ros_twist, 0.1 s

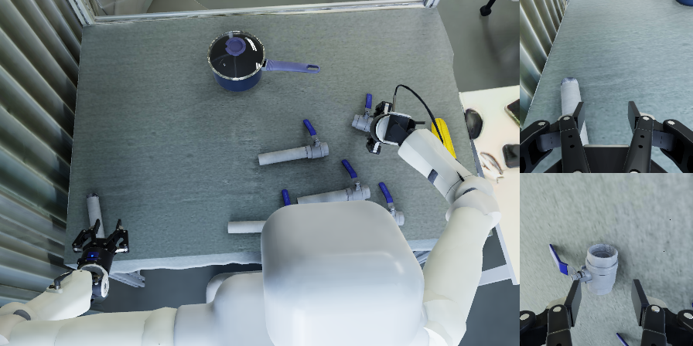R 534 -287 77, 46 1 -89, -85 29 -43, 52. L 308 452 67, 85 -2 -53, -7 -99 -7, 54. Camera -6 54 1277, 33 -1 -94, -7 -100 -1

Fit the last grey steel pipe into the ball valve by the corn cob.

right_twist: {linear: {x: 0.007, y: -0.010, z: -0.015}, angular: {x: -0.01, y: -0.02, z: -0.09}}
right_gripper: {position: 0.053}
left_twist: {linear: {x: -0.014, y: 0.065, z: -0.006}, angular: {x: -0.11, y: -0.07, z: 0.25}}
left_gripper: {position: 0.054}
